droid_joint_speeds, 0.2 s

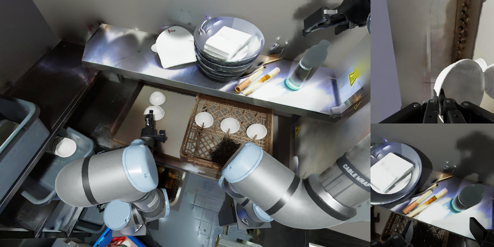R joints 44 -102 42 -53 -69 -43, 373 -356 746, 51 -1 -86, 2 -100 3, 88. L joints -78 -93 -146 -119 -73 -92, 518 196 176, 100 -9 2, 2 -3 -100, 6. Camera -86 38 1063, 51 -3 -86, -5 -100 0

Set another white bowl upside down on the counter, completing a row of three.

[0.00, 0.00, 0.00, 0.00, 0.00, 0.00, 0.00, 0.00, 0.00, 0.01, -0.01, 0.00, -0.01, 1.00]
